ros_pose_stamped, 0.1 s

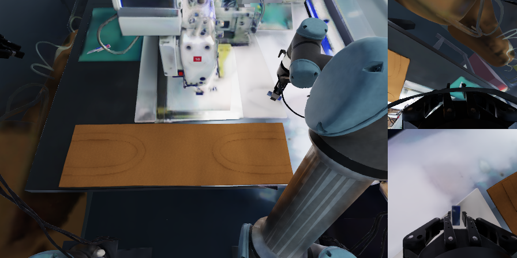R 597 -340 27, 0 1 -100, -85 53 0, 35. L 671 599 188, 33 -47 -82, 82 58 0, 36. Camera 69 0 753, 46 -1 -89, -1 -100 1
right_pose: {position: {x: 0.5970, y: -0.3404, z: 0.0273}, orientation: {x: -0.485, y: 0.874, z: 0.002, w: 0.004}}
right_gripper: {position: 0.0345}
left_pose: {position: {x: 0.6707, y: 0.5988, z: 0.1876}, orientation: {x: 0.439, y: 0.846, z: -0.141, w: 0.268}}
left_gripper: {position: 0.0357}

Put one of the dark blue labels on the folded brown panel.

right_pose: {position: {x: 0.5972, y: -0.3401, z: 0.0271}, orientation: {x: -0.486, y: 0.874, z: 0.002, w: 0.004}}
right_gripper: {position: 0.0322}
left_pose: {position: {x: 0.6709, y: 0.5990, z: 0.1877}, orientation: {x: 0.438, y: 0.846, z: -0.141, w: 0.269}}
left_gripper: {position: 0.0361}
